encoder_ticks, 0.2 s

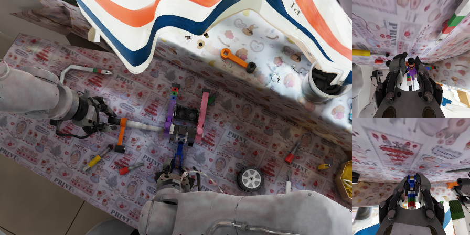R joints 1 -107 -50 -94 -85 -43 46, 289 97 26, 50 17 -85, -31 95 1, 20. L joints -16 -34 73 -95 -141 10 -15, 322 311 31, 19 -48 -86, 96 26 7, 19. Camera 202 52 1030, 20 11 -97, 46 -89 0
2061,829,1482,977,1079,1554,2570,20,1866,1658,2874,970,440,2156,1877,19

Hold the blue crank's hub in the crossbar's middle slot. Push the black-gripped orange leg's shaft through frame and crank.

2061,829,1482,977,1079,1554,2570,0,1871,1663,2862,958,439,2147,1889,0
